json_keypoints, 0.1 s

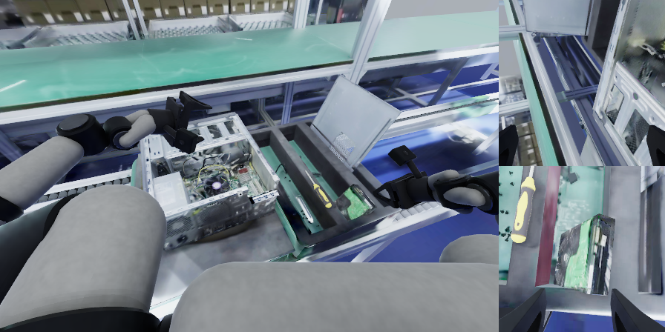R 410 -317 232, 55 23 -81, 39 -92 1, 45. L 517 184 383, 56 -72 -41, -25 32 -91, 89. Base. Camera 63 62 693, 69 0 -72, 0 -100 0
{"right": {"points": [344.5, -344.3, 328.5, 397.4, -287.1, 231.6, 422.8, -346.5, 232.0]}, "left": {"points": [449.9, 270.7, 432.0, 503.5, 201.5, 333.5, 530.5, 166.4, 432.9]}, "base": [0.0, 0.0, 0.000]}

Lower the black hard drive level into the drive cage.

{"right": {"points": [344.5, -344.4, 328.4, 397.3, -287.0, 231.6, 423.0, -347.1, 232.0]}, "left": {"points": [449.8, 270.6, 431.9, 503.3, 201.3, 333.5, 530.4, 166.3, 432.9]}, "base": [6.3, 4.1, -0.005]}
